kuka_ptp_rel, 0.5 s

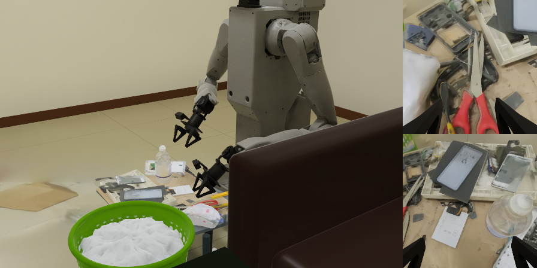R joints 8 -40 43 129 -61 -28 -59, 387 -96 206, 71 10 -70, 8 -100 -6, 88. L joints -19 13 -11 -107 2 40 8, 466 148 81, 67 -24 -71, -35 -94 -1, 55. Camera 1364 1494 927, -53 -78 -34, -83 56 0

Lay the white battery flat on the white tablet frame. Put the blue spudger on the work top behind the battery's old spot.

R: PTP_REL {A1 2.46, A2 12.72, A3 -2.27, A4 -9.78, A5 9.28, A6 -2.65, A7 0.37}
R: GRIP(90.0)
L: PTP_REL {A1 -5.34, A2 2.89, A3 3.63, A4 -3.02, A5 2.70, A6 -1.39, A7 0.42}
L: GRIP(45.0)
